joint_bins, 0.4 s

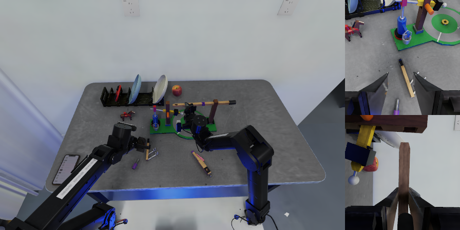R joints 33 115 58 58 20 -92, 498 -53 171, 97 23 -1, 0 3 100, 14. L joints -22 62 48 -30 -3 -3, 299 186 165, 67 -22 -71, -31 -95 1, 37. Camera -106 49 832, 63 -3 -78, -4 -100 1

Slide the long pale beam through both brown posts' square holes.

132 131 133 127 134 131 0 128 128 128 128 128 128 106
